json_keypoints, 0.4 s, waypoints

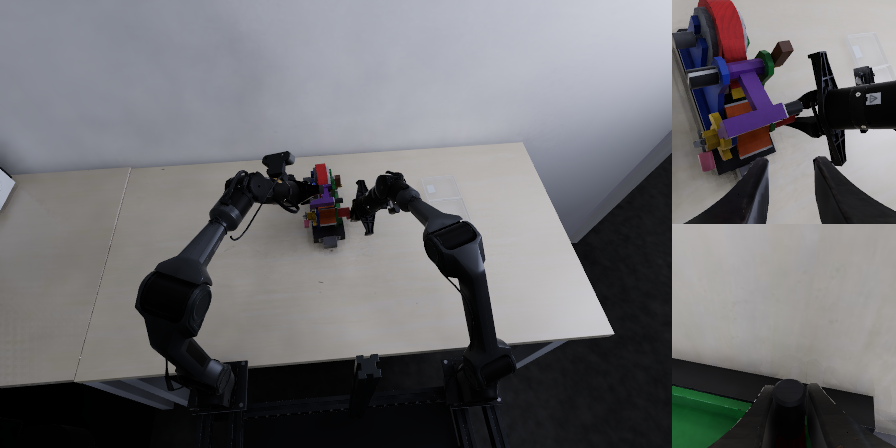R 468 -42 49, 21 38 -90, -96 -11 -27, 15. L 401 84 247, 47 -50 -73, -23 -87 45, 26. Camera -173 20 1005, 54 0 -84, -2 -100 -1
{"right": {"points": [442.8, -87.0, 157.4, 485.0, -39.5, 54.1, 451.2, -43.6, 44.5]}, "left": {"points": [344.9, 143.7, 334.5, 395.5, 63.9, 257.1, 406.0, 103.5, 236.7]}}

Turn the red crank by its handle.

{"right": {"points": [462.4, -86.0, 169.5, 495.9, -40.4, 63.2, 476.7, -42.7, 58.0]}, "left": {"points": [344.9, 143.7, 334.5, 395.6, 64.1, 256.9, 405.9, 103.2, 236.8]}}
